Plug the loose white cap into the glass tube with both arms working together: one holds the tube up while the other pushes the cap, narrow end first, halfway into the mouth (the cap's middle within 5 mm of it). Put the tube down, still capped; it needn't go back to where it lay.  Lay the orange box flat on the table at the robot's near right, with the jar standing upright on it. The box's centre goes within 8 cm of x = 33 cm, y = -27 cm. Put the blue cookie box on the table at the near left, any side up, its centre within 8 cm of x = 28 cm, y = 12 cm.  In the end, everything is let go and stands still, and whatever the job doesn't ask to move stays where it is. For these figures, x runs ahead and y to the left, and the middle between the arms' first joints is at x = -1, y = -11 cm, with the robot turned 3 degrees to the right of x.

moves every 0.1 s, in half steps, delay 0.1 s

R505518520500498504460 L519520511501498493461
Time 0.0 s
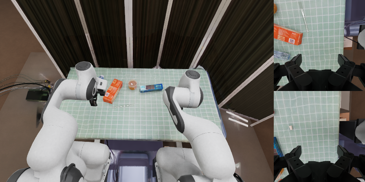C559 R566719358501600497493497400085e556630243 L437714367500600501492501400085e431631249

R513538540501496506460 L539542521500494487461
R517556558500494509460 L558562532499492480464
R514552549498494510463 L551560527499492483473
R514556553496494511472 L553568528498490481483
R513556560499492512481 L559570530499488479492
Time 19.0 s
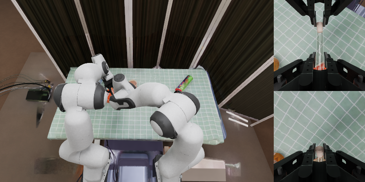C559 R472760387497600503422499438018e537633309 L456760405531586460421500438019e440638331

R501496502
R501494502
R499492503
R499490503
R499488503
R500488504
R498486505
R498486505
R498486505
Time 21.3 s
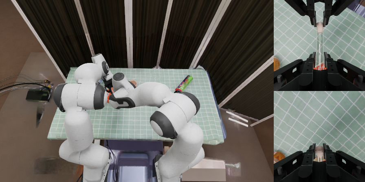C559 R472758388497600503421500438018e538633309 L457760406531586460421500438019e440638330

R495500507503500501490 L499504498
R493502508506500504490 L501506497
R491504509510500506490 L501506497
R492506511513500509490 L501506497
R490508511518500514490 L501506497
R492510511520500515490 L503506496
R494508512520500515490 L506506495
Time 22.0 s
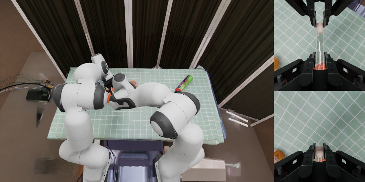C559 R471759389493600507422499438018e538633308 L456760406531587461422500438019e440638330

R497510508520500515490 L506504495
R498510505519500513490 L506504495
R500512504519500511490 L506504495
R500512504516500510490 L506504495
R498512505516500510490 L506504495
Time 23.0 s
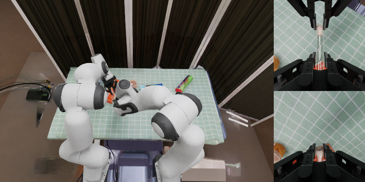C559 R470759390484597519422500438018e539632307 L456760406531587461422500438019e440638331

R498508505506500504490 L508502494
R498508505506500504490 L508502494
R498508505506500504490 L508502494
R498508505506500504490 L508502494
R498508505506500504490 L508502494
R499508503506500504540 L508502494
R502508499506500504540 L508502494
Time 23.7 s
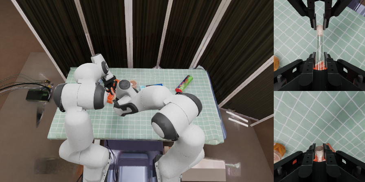C559 R470759390484597520422500438018e539632307 L456760406531587461422500438019e440638331

R503506496506500504540 L508502494
R502506490504500505540 L507500497
R508504476503500501540 L505498502
R519506462500500500535 L498494510
R540502441497500499526 L501494511502488499490
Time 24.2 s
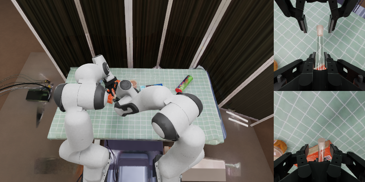C559 R470757391482596523422500438060e540631305 L457761404531586459421499439019e440638331

R559496425497498499518 L509496509502478499490
R571490417497498499510 L512496507502470499490
R582496450499486498500 L513500505503464501490
R591504487499474498500 L515500499504462503490
R590514517500468500500 L515498495504462503490
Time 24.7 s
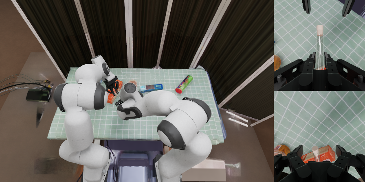C559 R479754384481596522424500435078e544627298 L461762405538585464432499427019e440638330

R587522538500464500500 L516496492504462503490
R582528545499462498500 L520494491504462503490
R574532549497460499500 L521494492504462503490
R546532531495470498500 L514492493504472503490
R541534536493470499500 L514492493504472503490
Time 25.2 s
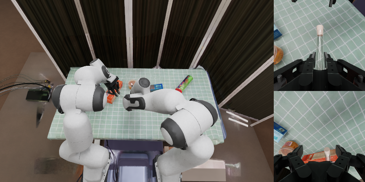C559 R495754394477595521438502422078e547627298 L465763404544585473449499414019e440636327

R541536540493466499500 L517494494504470503490
R551538551491462500500 L519494493504466503490
R540536538492472502500 L514494493504474503490
R543536544492470502500 L516494492504472503490
R544538545492468502500 L517494494504470503490
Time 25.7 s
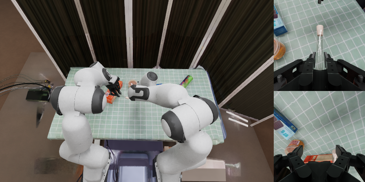C559 R505755403475595517452503413078e549628304 L468764404548585480464498407019e440634324

R552538553492462502500 L519494493504466503490
R540536541492472502500 L514492493504474503490
R544538545491472504500 L514492493504474503490
R545540547491468504500 L515492495504470503490
R551540555491462504500 L517492494504466503490
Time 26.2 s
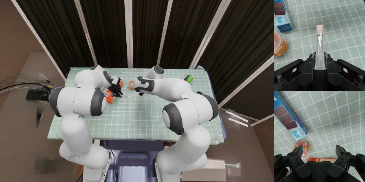C559 R514756412473596513468503405078e552631311 L471764404551586489481498402019e441633321

R539538544493472503500 L513492494504474503490
R545538547493470503500 L514492491504474503490
R546540549492466502500 L515492495504470503490
R555540556492462502500 L517492494504466503490
R544540545492470502500 L513492494504474503490
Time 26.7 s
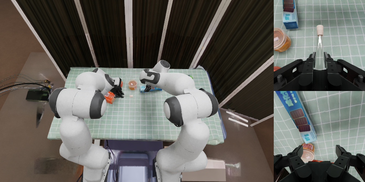C559 R524757422471596507485503401078e555635318 L475765403552586498499498400019e442631319

R547546548492468502500 L514492493504472503490
R550552549492464502500 L515492495504468503490
R551554551492462502500 L517492494504466503490
R544578545493468503500 L521494492504464503490
R536602538493476503500 L521494492504462503490
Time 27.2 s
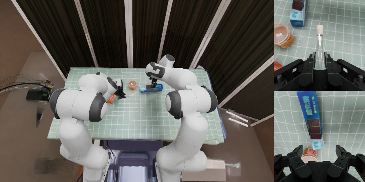C559 R534759432471596502502503400078e559641327 L479766402551586508518498402019e443630316

R525616525493482503500 L519494493504464503490
R513598514493486503500 L519508493504460503490
R503570507495490503500 L517520494503454501490
R500546504496492502500 L514548493501464502490
R498530501496494502500 L511568495502478504490
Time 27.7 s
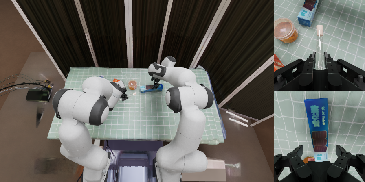C559 R537770435470595499508501400078e561648335 L483768401548585521543498410019e446631316

R499526498496494502500 L504578500503492505490
R499530494496494502500 L500570509503498505490
R498530492496496502500 L499560521503502505490
R497524495 L500548524504502505490
R499512498 L501540526506502504490
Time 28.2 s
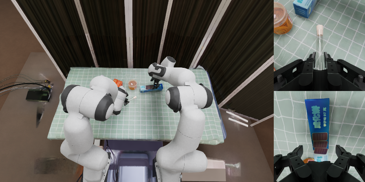C559 R537773435470595497510500400078e561649336 L484780398547586521547496412019e450635323

L500534524506502504490
R501494502 L500530522506502504490
R500492500 L499520521506502504490
R499494498 L499518521506504504490
R498496496 L498518519504504505490
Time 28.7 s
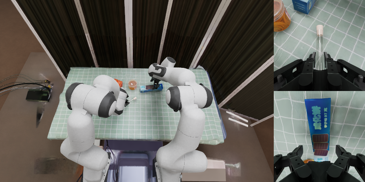C559 R537774436469595497510500400078e562651337 L484785399546586522548497412019e452638327

R500498496 L498520519504504505490
R500498496 L498520519504502505490
R500498496 L497518517506502504490
R500498496 L499516516504504505490
R500498496 L498514514504504505490
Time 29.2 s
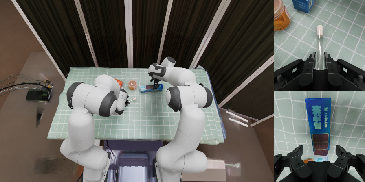C559 R537774436469595497510501400078e562651337 L484786399546586523548497412019e452639328

R500498496 L498514514504504505490
R500498496 L498512514504504505490
R500498496 L498512514504504505490
R500498496 L498510514
R500498496 L498508510
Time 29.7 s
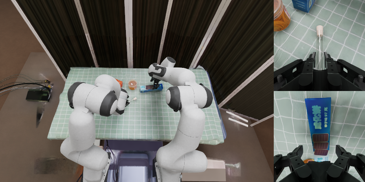C559 R537774436469595497510500400078e562651337 L484787400545586523547499412019e452639329

R500498496 L497504508
R500500496 L497500504
R500500496
hold
hold
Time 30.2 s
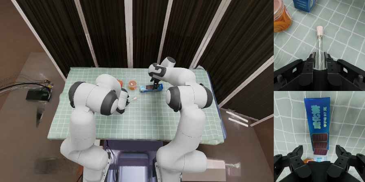C559 R537774435469595497510500401078e562650337 L484788402545586524546500411019e453640330

hold
hold
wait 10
R505516502500494500500 L499498498500500500540
R509532500500486500500 L500496500500500500540
R509548500500486500500 L500494500500500500540
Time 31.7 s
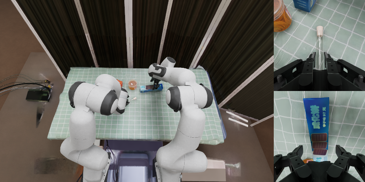C559 R537774435470595497511500401078e562651337 L484788401545586523546500411028e453640330

R508562503500488500500 L502488504500500500540
R505568506500492500500 L503474507502500499540
R503570512503494501500 L504462509502500499540
R501554517503494501500 L504432509501500497531
R501538520505494502500 L503406507499500498522
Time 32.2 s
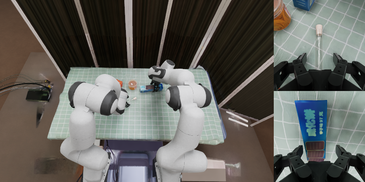C559 R538783432471595494513498401078e562653339 L484787401544587523546500411072e452639328

R500522522505494502500 L504384505499498498513
R499514521505494502500 L503402501501498497505
R499512521504494503500 L492402502498492501500
R499512521504494503500 L481406502495488504500
R500512518504494503500 L479418503496488506500
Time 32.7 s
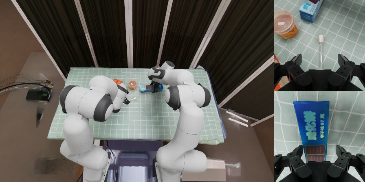C559 R538784433471595495514499401078e562655341 L483772403543587523547500412084e448633319

R500512513 L468432511493478512500
R499508507 L456450514489470519500
R500504504 L446468521485462525500
L441480526486458527500
R500496500 L439486529487456528500
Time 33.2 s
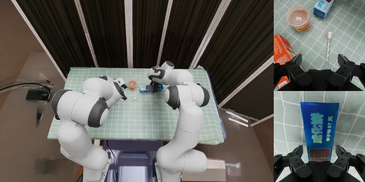C559 R538786435470595495516500401078e562657342 L473765407528593523561501421084e445629313

R499494498 L439488529487454528500
R498496496 L438490532487454528500
R498496496 L439492534486454527500
R500496496 L439494536484454527500
R500496496 L437496544483452530500
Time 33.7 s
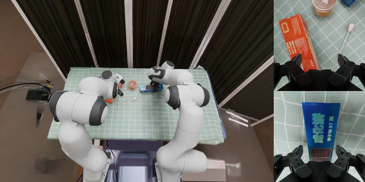C559 R538786435470595495516500401078e563657342 L460763411506598519579507439084e445630314

R500498496 L438504547484452532500
R500498496 L441510548485454534500
R500498496 L460512541489466528500
R500498496 L474524534492478521500
R500498496 L484530527496486515500
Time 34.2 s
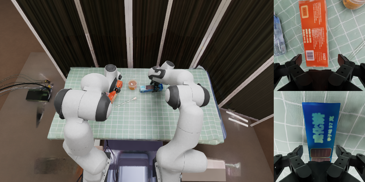C559 R538786435470595495516500401078e563657342 L451765416489599510589514457084e448632318

R500498496 L486534522497490512500
R500498496 L487530519498492510500
R500498496 L490524520500492509500
R500498496 L492518521501492506500
R500498496 L493516523503494505500
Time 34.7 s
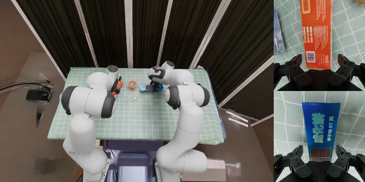C559 R538786435470595495516500401078e563657342 L449772416485599507589517459084e451635323

R500498496 L496514524504494505500
L496516524504494503500
L496512524504494503500
L498508523504494503500
L499502525505494502500
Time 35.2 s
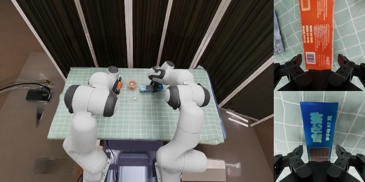C559 R538786435470595495516500401078e563657342 L448775416483598506590518459084e453637325

L500498524505494502500
L500498524505494502500
L501496521505494502500
L501498520
L500500513
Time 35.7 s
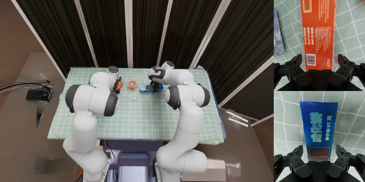C559 R538786435470595495516500401078e563657342 L449774418483598508590518461084e453637326

L499500507
hold
hold
hold
hold
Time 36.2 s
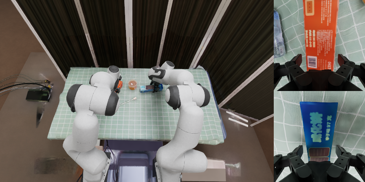C559 R538786435470595495516500401078e563657342 L448775419483598508591519463084e454638327

hold
hold
hold
hold
L498500496
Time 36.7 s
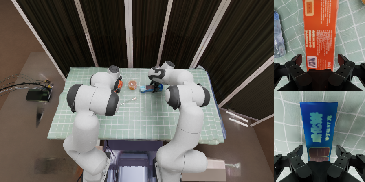C559 R538786435470595495516500401078e563657342 L449775419483598508591519462084e454638326

L496500497
L498500496
L498500496
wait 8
R501500502500500500460 L503508501
R501500502500500500460 L505520502
R500500500500500500460 L505528502501502502500
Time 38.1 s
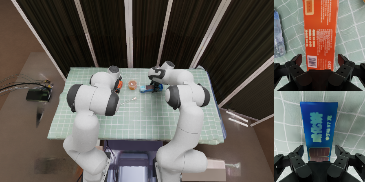C559 R538786435470595495516500401066e563657342 L449775419482598508590520462084e454638327

R500500500500500500460 L507534501
R500500500499500498460 L506538504
R499502498499500498460 L506538504
R499502498499500498460 L505536506
R499502498499500498460 L505532506
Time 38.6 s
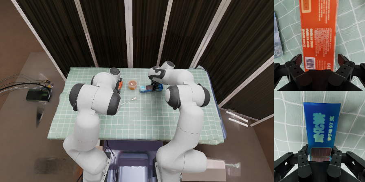C559 R538785435470595496516500401047e563657342 L449779418481598508590521461084e456640328

R499502498499500498460 L502526508
L500520509
R495472494 L499516512
R490444489 L497512512
R487414486 L497510512
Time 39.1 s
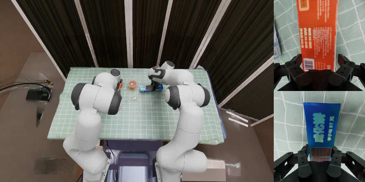C559 R538785435470595496516501401047e562655341 L448781418480598509590521461084e457641330

R490416483 L499510512
R476416465497504499490 L499510512
R461426446496506500490 L498510514
R447432430496508500490 L498510514
R454446440496506502490 L497508512
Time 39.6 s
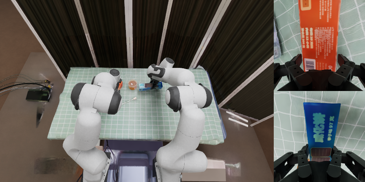C559 R533774432470595496515501401047e560649336 L447782419481598509590521462084e456641330

R449458436498508501490 L499506512
R446470433500510500490 L500506509
R436478426500512500490 L498506510
R447482441503510501490 L498506510
R445480440503510501490 L498506510498502496500
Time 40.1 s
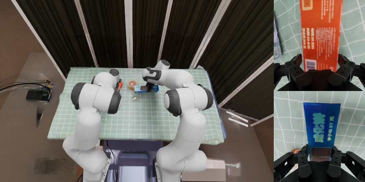C559 R522771421470595495511498401047e557643329 L447782419481598509590521462084e456642331

R444480438503510501490 L498506510497502495500
R439480432503510501490 L498506510497502493500
R449480445504510498490 L496506511497502495500
R446478442504510498490 L495504509497502495500
R443478441504510500490 L496504506496502495500
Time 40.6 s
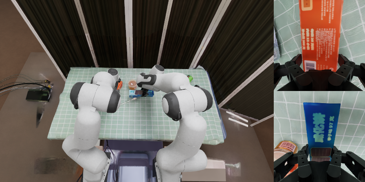C559 R512771411470595496508498400047e553639324 L447783420484598508591517462084e455642332

R435478434503512501490 L497504504495502494500
R450480446503510501490 L499502503496502495500
R448480443504510500490 L498502501495500494500
R446480442504510500490 L497504499494500492500
R438480435504512500490 L497504499493500490500
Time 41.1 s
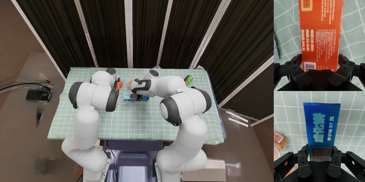C559 R502771401470595497503498400047e550636319 L447784420488599507591513461084e453643333

R450480446504510500490 L497502499492500493500
R446478444504510500490 L499504498492500493500
R444478443504510500490 L498504496492500493500
R437480437503510501490 L500508496491502491500
R449480449503508501490 L500506496492502493500
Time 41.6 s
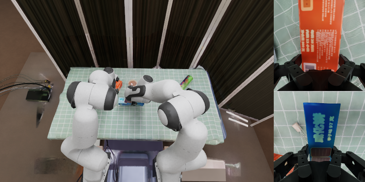C559 R491770390470595499499499400047e546633314 L446784421494600505592508461084e450643334

R446480448503510501490 L500508496492502493500
R445480446504510500490 L500510496491500491500
R438480439504512500490 L500512496490500489500
R449482449504510500490 L499510494491500491500
R445480446503510501490 L499508494493502495500
